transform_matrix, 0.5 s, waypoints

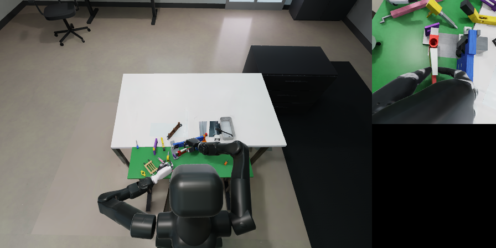R 494 11 56, -14 48 -86, 93 36 5, 9, tips 3 96 164, 2 128 183, -10 96 122, -27 101 119, -48 106 117. L 415 136 57, 99 -7 -15, -7 -100 -1, 26, tips -4 102 164, -3 147 172, 7 110 114, 24 113 115, 42 111 114. Camera -88 40 1249, 56 -3 -83, -4 -100 1
right matrix: -0.338 0.931 -0.139 0.494 0.798 0.362 0.482 0.011 0.499 0.052 -0.865 0.056; gripper: 0.009; thumb: 0.003 0.096 0.164; index: 0.002 0.128 0.183; middle: -0.010 0.096 0.122; ring: -0.027 0.101 0.119; little: -0.048 0.106 0.117
left matrix: 0.147 -0.068 0.987 0.415 -0.019 -0.998 -0.066 0.136 0.989 -0.009 -0.148 0.057; gripper: 0.026; thumb: -0.004 0.102 0.164; index: -0.003 0.147 0.172; middle: 0.007 0.110 0.114; ring: 0.024 0.113 0.115; little: 0.042 0.111 0.114

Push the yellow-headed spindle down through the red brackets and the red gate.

right matrix: -0.335 0.932 -0.136 0.496 0.798 0.357 0.485 0.010 0.501 0.054 -0.864 0.055; gripper: 0.000
left matrix: 0.138 -0.068 0.988 0.423 -0.009 -0.998 -0.068 0.138 0.990 0.000 -0.138 0.059; gripper: 0.025
